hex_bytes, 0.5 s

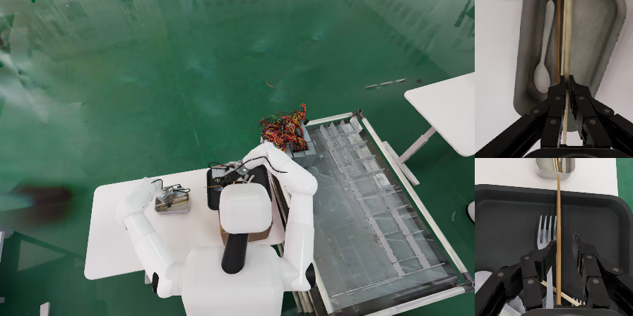R -108 1216 600, -49 87 10, -12 -18 98, 19. L -430 1467 595, -3 98 20, 29 20 -94, 4. Camera 1581, -1 85 52, 100 2 0

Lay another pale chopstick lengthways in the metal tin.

800800800800800800CEC7FF8218AE82E7C687FFFF
